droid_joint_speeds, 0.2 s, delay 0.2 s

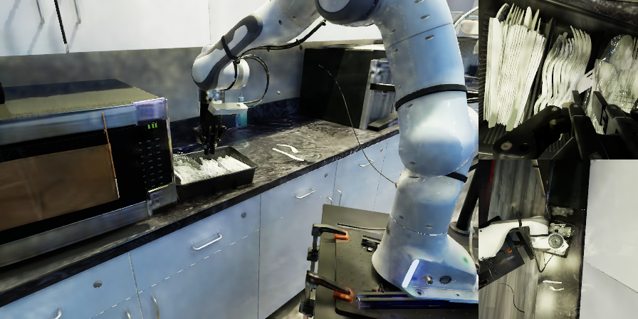R joints -27 25 2 -104 8 129 2, 596 -254 123, 6 12 -99, 54 83 13, 20. Camera 231 620 502, 26 -88 -40, -96 -28 -1

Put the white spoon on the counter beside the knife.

[-0.29, 0.09, 0.47, 0.05, -0.11, 0.07, 0.20, 0.78]
